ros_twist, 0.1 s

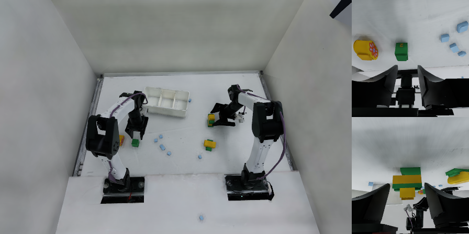R 357 -185 46, -1 36 -93, -100 2 2, 81. L 241 251 80, -13 3 -99, -16 -99 -1, 47. Camera -172 40 961, 51 0 -86, -2 -100 -1

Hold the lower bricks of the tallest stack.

right_twist: {linear: {x: 0.000, y: 0.000, z: 0.000}, angular: {x: 0.00, y: 0.00, z: 0.00}}
right_gripper: {position: 0.081}
left_twist: {linear: {x: 0.029, y: -0.075, z: 0.047}, angular: {x: -0.06, y: -0.08, z: -0.07}}
left_gripper: {position: 0.048}
